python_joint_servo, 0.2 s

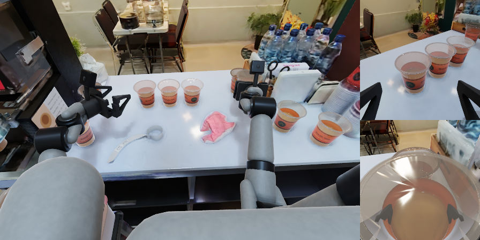R joints 8 -15 2 -119 -19 45 -4, 650 -212 107, 92 -15 -36, -16 -99 0, 65. L joints 16 27 28 -128 25 29 -48, 561 268 161, 81 -56 -15, -57 -82 0, 89. Torso joints 680. Base. Camera 65 60 530, 70 0 -72, -2 -100 -2
right.servo_j([0.144, -0.259, 0.040, -2.082, -0.337, 0.781, -0.074])
right.gripper.move(0.065)
left.servo_j([0.277, 0.472, 0.493, -2.233, 0.440, 0.501, -0.830])
left.gripper.move(0.089)
torso.move(0.680)
base.move(0.000, 0.000, 0.000)

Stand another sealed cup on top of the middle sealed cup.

right.servo_j([0.152, -0.270, -0.033, -2.113, -0.356, 0.821, -0.041])
right.gripper.move(0.060)
